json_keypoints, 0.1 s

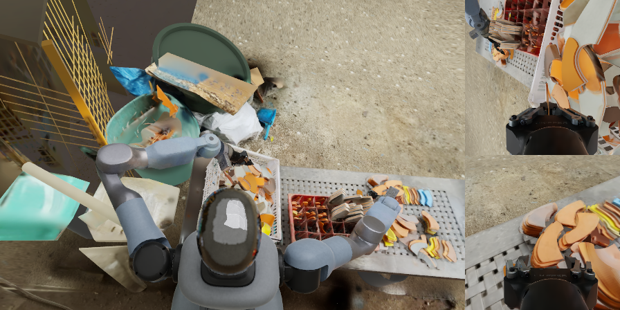R 499 -812 44, 55 -31 -77, -53 -85 -4, 70. L 503 -96 331, 18 -65 -74, -20 71 -67, 4. Camera -152 0 1447, 53 0 -85, 3 -100 2
{"right": {"points": [432.5, -774.6, 136.6, 522.6, -773.9, 45.5, 475.1, -849.8, 42.0]}, "left": {"points": [481.2, -19.0, 420.0, 500.3, -87.8, 322.8, 505.1, -105.0, 338.9]}}

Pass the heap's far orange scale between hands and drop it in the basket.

{"right": {"points": [431.7, -777.5, 137.5, 521.8, -777.5, 46.6, 474.6, -852.8, 43.3]}, "left": {"points": [481.6, -19.0, 420.1, 500.9, -89.1, 324.1, 505.0, -103.4, 337.5]}}
